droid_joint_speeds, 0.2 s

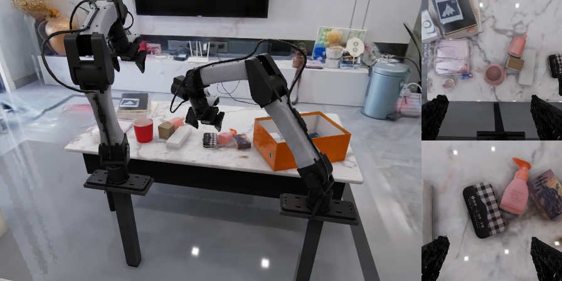R joints 63 130 114 -65 28 69, 286 74 93, 47 -11 -87, -15 -99 4, 91. L joints 12 78 99 -85 5 11, 273 357 305, 43 1 -90, 1 -100 -1, 94. Camera -706 -149 602, 85 18 -49, 21 -98 0

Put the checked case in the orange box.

[-0.02, 0.03, -0.08, 0.12, -0.01, -0.02, 0.03, 0.00, 0.00, 0.00, 0.00, 0.00, 0.00, 0.00]
